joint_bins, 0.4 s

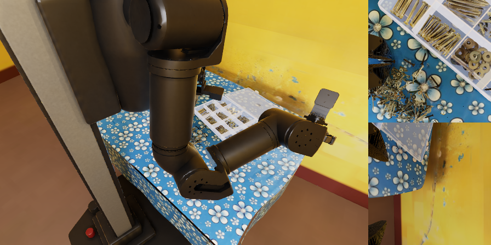R joints 7 -8 -18 -115 12 44 43, 488 -341 120, 78 21 -59, 28 -96 3, 92. L joints -71 22 -113 -103 124 45 57, 225 29 13, 0 -1 -100, -81 -59 0, 5. Camera -205 -534 697, 42 59 -69, 81 -58 0

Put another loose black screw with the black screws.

128 128 128 128 128 128 128 255 122 130 131 121 137 130 135 0
